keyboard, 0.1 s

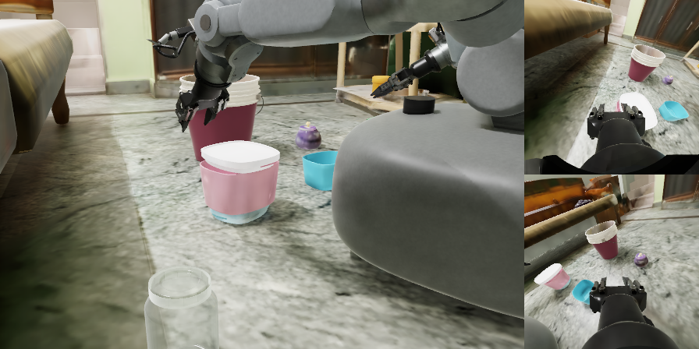R 338 226 1434, -82 55 16, 36 29 89, 49. L -136 212 954, -30 67 68, 83 -16 53, 48. Camera 448, 0 32 95, 100 0 0

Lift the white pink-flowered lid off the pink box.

R> a6 r1 s5 e1 x1 L> d1 f1 l1 x1
